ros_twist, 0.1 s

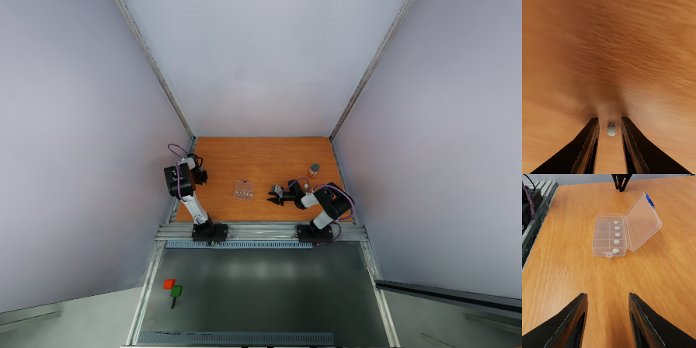R 202 -45 60, 15 90 -42, 98 -17 -2, 36. L 325 411 13, -2 0 -100, 31 -95 -1, 21. Camera -162 6 967, 50 0 -86, 0 -100 0

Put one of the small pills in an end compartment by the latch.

right_twist: {linear: {x: 0.000, y: 0.000, z: 0.000}, angular: {x: 0.00, y: 0.00, z: 0.00}}
right_gripper: {position: 0.036}
left_twist: {linear: {x: -0.001, y: -0.004, z: 0.000}, angular: {x: 0.03, y: 0.05, z: 0.00}}
left_gripper: {position: 0.015}
